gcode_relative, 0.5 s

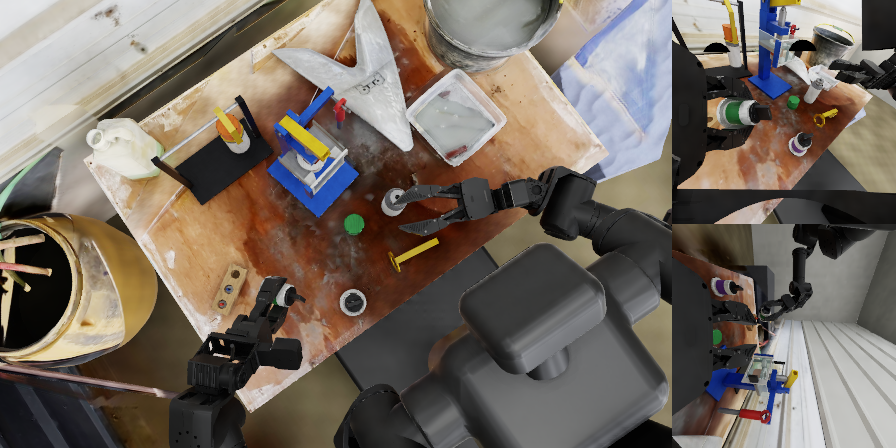R 274 -15 182, 38 92 0, 92 -38 8, 40. L 290 269 125, 33 -57 -75, -70 38 -60, 46. Camera 226 175 1210, 10 -7 -99, -57 -82 0

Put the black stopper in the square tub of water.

T1 G91 G1 X0.0 Y0.0 Z0.0 A0.0 B0.0 C0.0 S39.7
T2 G91 G1 X12.3 Y-57.9 Z0.9 A-15.8 B7.2 C9.8 S0.4
